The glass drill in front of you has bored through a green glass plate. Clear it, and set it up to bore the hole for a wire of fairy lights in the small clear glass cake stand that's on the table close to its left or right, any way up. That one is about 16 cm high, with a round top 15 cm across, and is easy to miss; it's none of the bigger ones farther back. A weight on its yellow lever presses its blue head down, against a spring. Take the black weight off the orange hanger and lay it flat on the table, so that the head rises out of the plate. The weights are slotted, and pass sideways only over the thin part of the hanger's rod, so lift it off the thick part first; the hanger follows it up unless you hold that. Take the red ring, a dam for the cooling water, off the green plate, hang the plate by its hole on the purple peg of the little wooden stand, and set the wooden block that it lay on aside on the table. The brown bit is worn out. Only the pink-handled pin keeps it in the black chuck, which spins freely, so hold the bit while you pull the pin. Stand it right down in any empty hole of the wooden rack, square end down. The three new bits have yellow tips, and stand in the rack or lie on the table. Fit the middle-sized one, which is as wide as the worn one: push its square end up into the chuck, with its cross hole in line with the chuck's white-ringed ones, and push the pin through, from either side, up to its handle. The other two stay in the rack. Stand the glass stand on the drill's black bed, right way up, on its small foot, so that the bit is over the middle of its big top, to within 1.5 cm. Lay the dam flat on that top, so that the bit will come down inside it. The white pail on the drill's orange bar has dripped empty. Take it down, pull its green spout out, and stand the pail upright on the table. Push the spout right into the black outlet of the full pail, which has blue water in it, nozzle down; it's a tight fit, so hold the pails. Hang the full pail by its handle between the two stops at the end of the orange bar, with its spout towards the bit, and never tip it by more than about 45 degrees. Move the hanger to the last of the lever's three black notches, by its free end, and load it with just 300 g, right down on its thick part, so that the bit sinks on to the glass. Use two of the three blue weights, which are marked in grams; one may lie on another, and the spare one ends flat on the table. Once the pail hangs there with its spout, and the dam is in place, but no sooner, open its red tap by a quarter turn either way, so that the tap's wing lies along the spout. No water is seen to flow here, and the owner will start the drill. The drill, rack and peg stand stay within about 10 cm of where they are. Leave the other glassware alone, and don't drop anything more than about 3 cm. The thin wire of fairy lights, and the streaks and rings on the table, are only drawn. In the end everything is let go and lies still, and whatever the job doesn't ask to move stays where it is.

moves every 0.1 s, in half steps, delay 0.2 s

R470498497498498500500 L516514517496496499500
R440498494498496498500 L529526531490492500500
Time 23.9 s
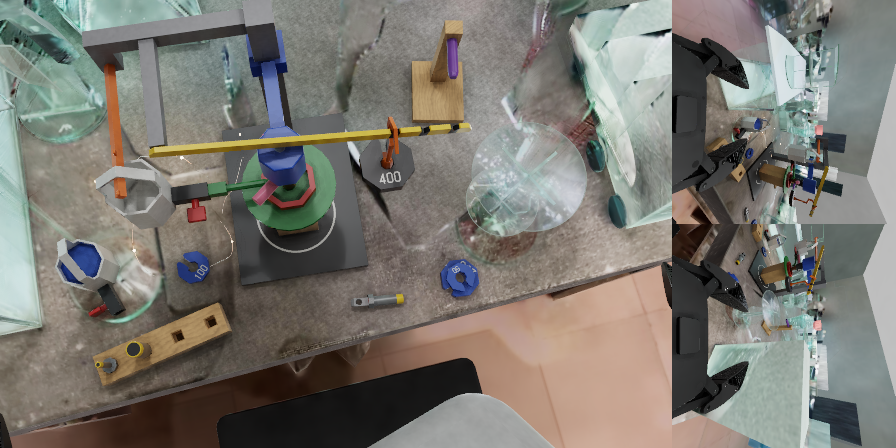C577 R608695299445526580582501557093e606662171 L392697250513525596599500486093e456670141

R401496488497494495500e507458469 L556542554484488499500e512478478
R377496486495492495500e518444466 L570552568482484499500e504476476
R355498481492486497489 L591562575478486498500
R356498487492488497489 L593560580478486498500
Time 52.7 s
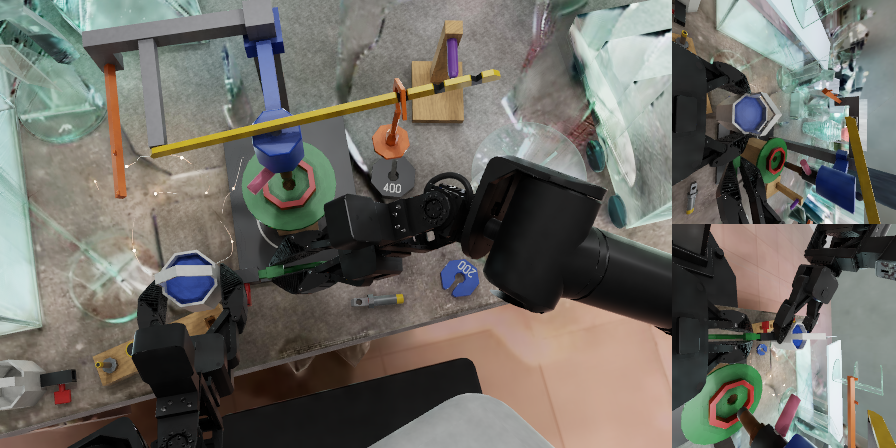C577 R481702286423562487483499599014e606667263 L457697288485553584599501517064e411669171

R488502496
R486502496
R486502496
R490500496
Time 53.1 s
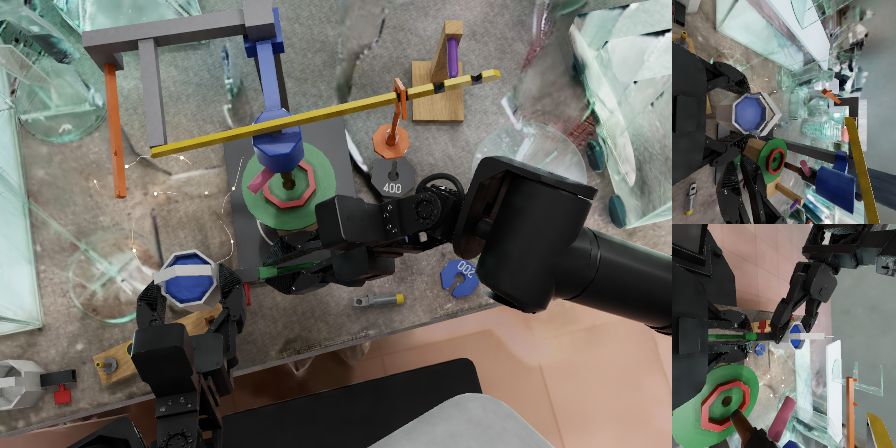C577 R479702286423562487483499599014e604668264 L457697288485553584599501517064e411669171

R493500495 L504498499
R495500495 L504498499
R495500495 L506498499
R495500495 L506498499
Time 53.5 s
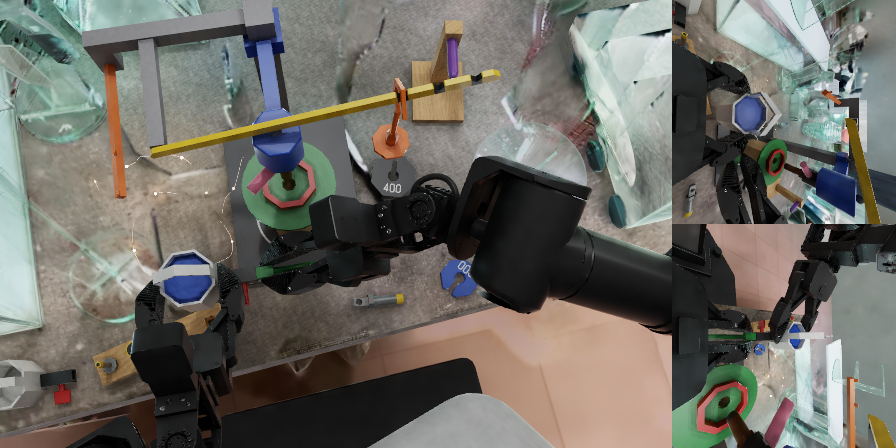C577 R478702286423563487483499599014e603668265 L456697288485553584599501517064e411669171

R495500495 L506498499
R495498495 L506498499
R495498495 L506498499
R497500495 L506498499
R497500495500500502519 L506498499
R497500495500500502519 L506498499
R497500495500500500516 L504498499
R499500496500500500507
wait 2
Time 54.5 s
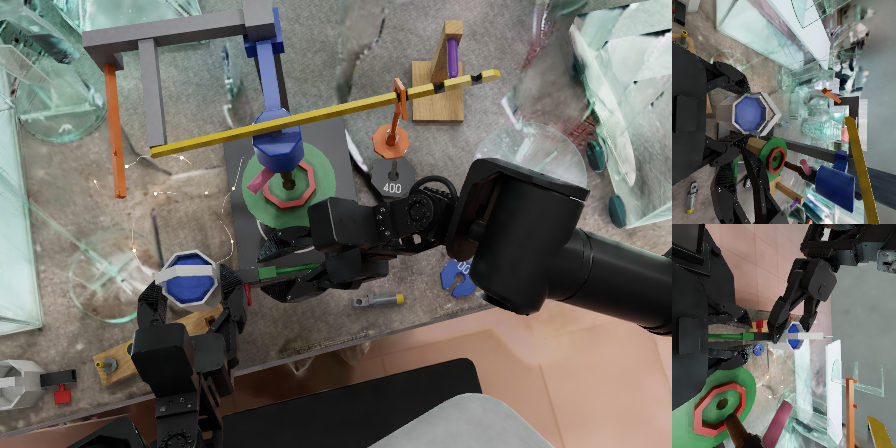C577 R477702286423562487483499599030e603668264 L457697288486553584599500516064e411669171

hold
hold
R521486505
R539470508
R543468525503514507540
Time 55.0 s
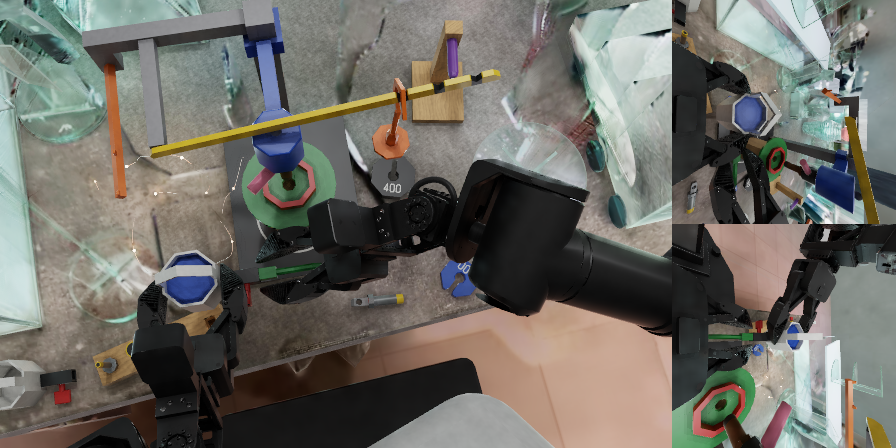C577 R478702285423562487483499599031e604668264 L457697287486553584599500516064e411669171

R535476534504528513540
R528490539503542517540 L479500507500500502490
R521494544505548521522 L456500511497498504490
R520500542502550523511 L426496517497496506490
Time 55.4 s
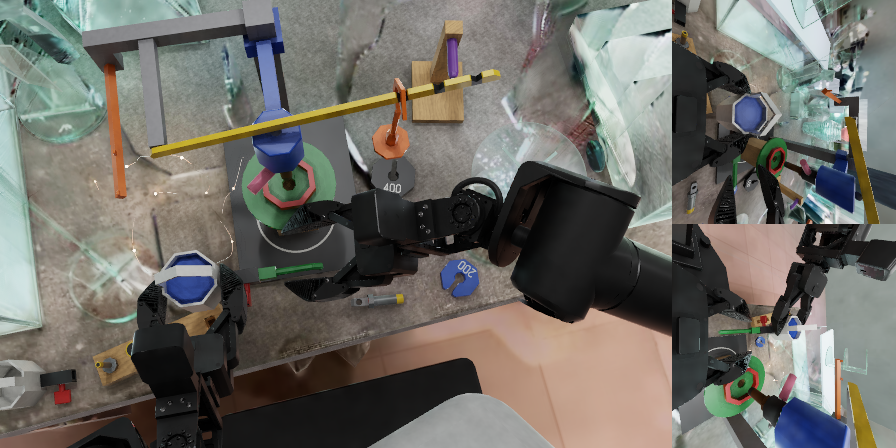C577 R485696291418557500498496600063e611668257 L457697288486553584599500516064e410668171

R520502542502550523500 L414490519499496506490
R518500539502548523500 L418476517501496506490
R520500540502548523500 L433468514
R515502531501540518500e473532415 L469454515500500500490
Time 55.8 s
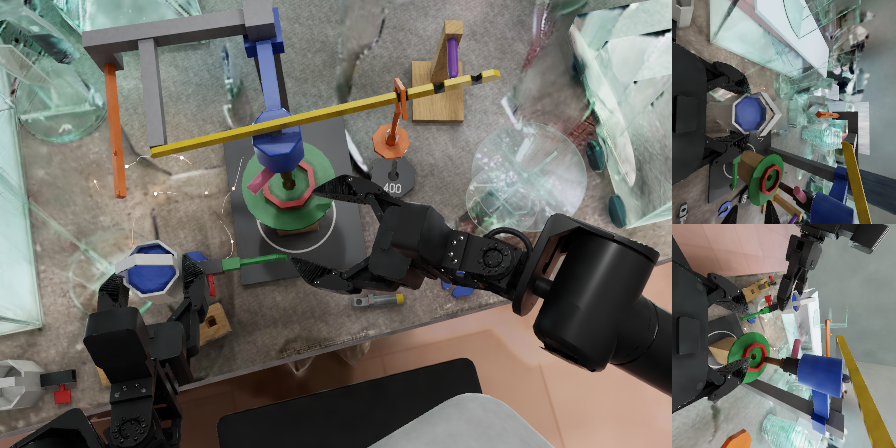C577 R489695302416542534535494594080e615675238 L444695290484554583598503518064e404661171

R513506522500532514500e469526430 L497444520
R507502517500522510500 L524442526504504499490
R506504511499514506500 L536450528504506499490
R501502506499506504500 L531470519
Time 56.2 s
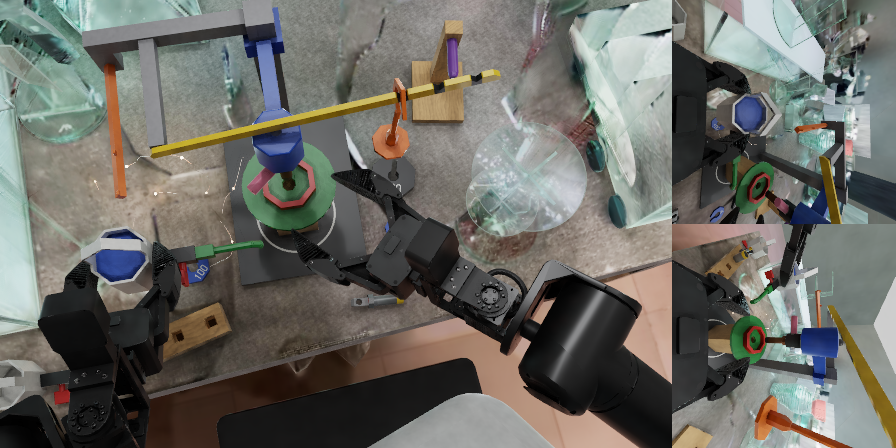C577 R492694309424531556559498581080e611681223 L440687293484555582598502518064e399655174

L522478516502502498490
L513492508
L504498503
hold
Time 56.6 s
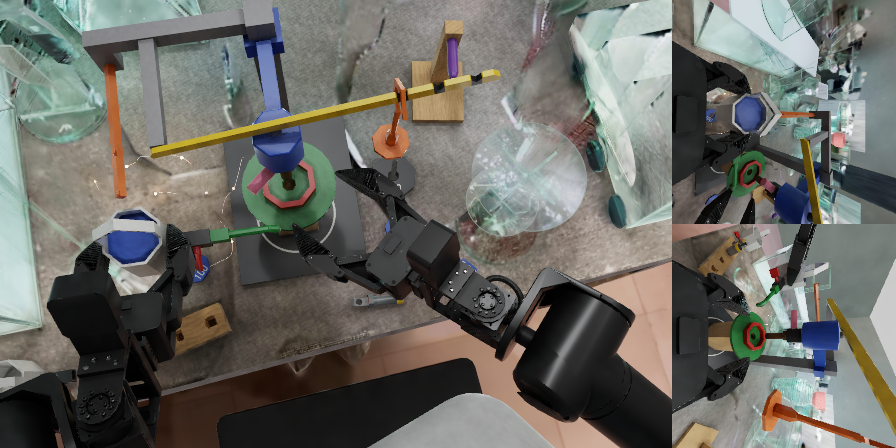C577 R492694310425530560562500578080e609681221 L445680296486554583599501516064e399658182

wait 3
R486506510
R474512520
R465512527500498500500
R465512529
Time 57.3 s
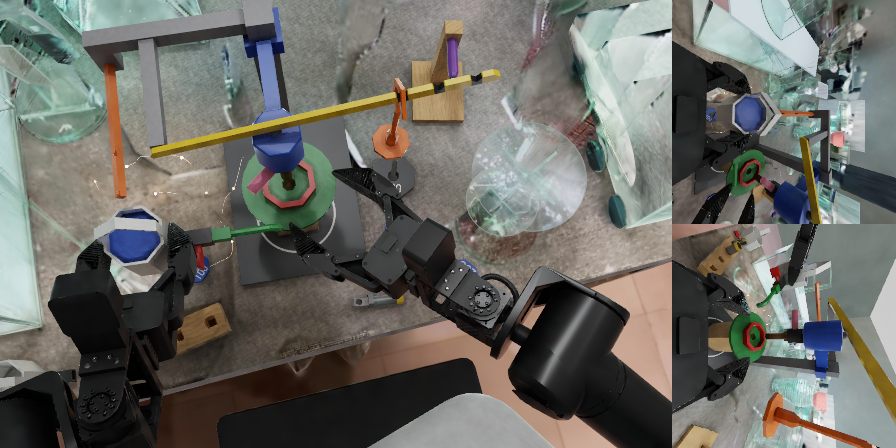C577 R490695311425530559562500578080e607682221 L445680297486554583599501516064e399658183

R472506524502498498500
R479504517
R488502510500498500460
R497500504500498500460
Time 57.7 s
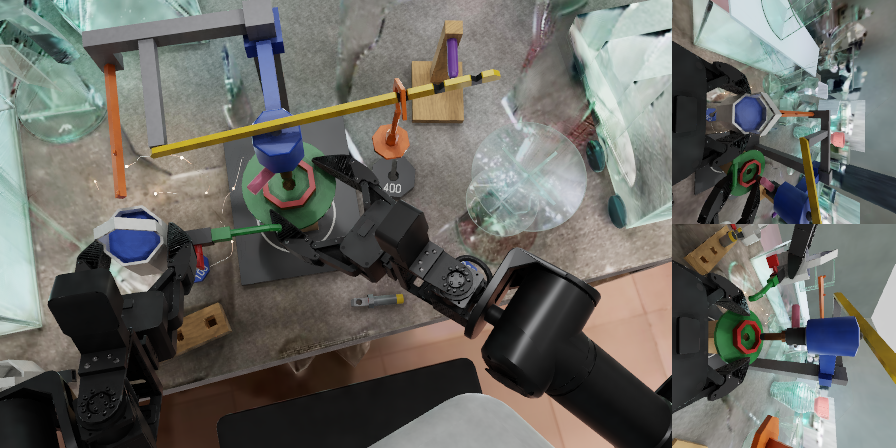C577 R484698316425530559561500579080e602685226 L445680297486554583599501516064e399658183

R500498502500500500460
R501498504500500500460
R501498504500500500460
R501498504500500500460
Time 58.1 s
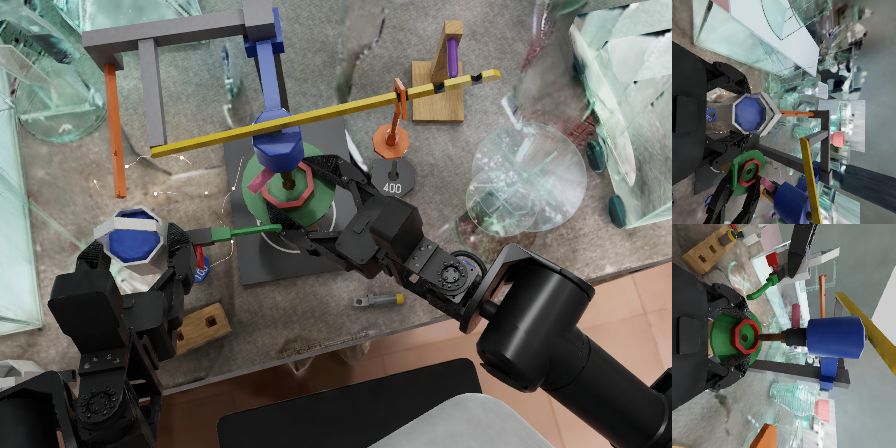C577 R483698316424530558561500580065e601685227 L445680297486554583599501516064e399658183

R502490502
R502484500
R523484483
R546490469
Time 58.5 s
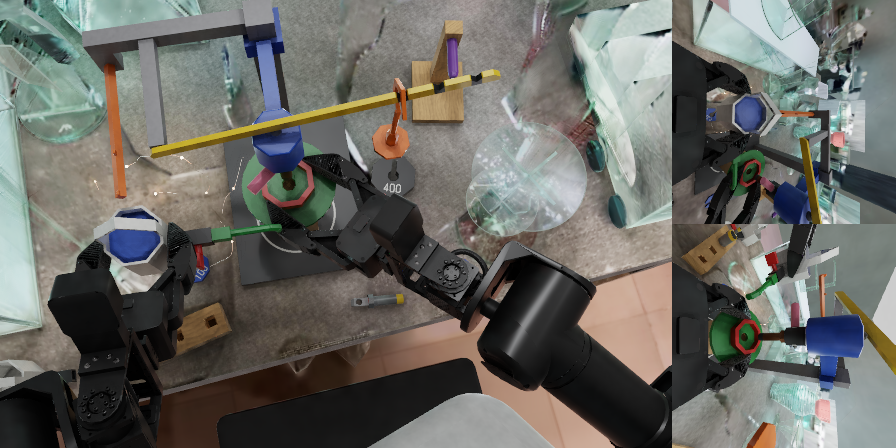C577 R483697316424531557560500580065e602685227 L445680297486554583599501516064e399658183

R566502452
R574502443
R565518434
R552530431e553456425
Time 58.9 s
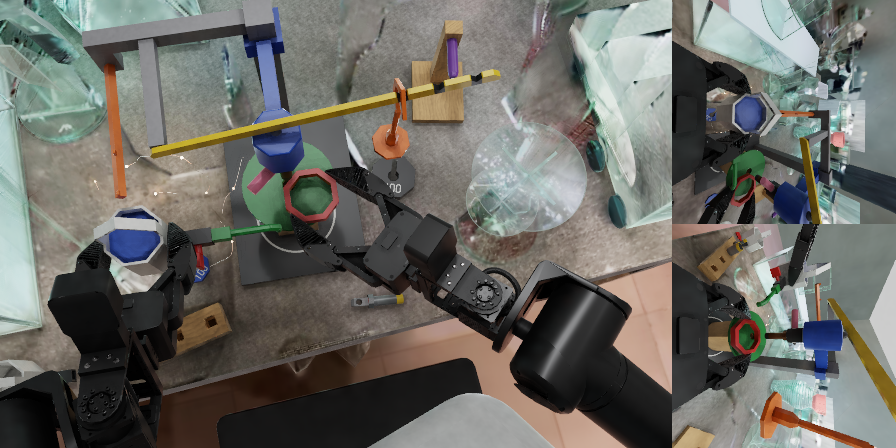C577 R493695310424529558561500580066e610681220 L445680297486554583599501516064e399658183

R511564431e514480437 L497500520
R476588433 L494500539
R453604430 L489500553
R446602431 L491500555502502498490
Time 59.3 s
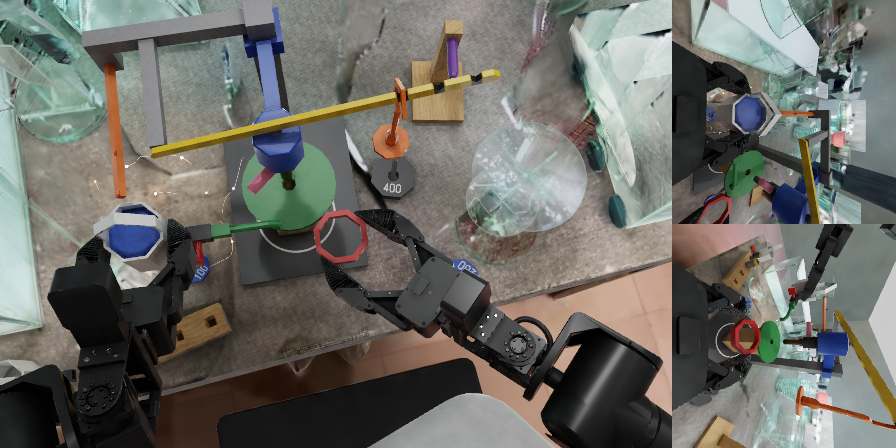C577 R500700299424529559561498579066e619674209 L445681298486554583599501516064e399659184

R438598433 L492500551
R431594438 L490500547
R432580446 L496512528
R437568453 L500526510
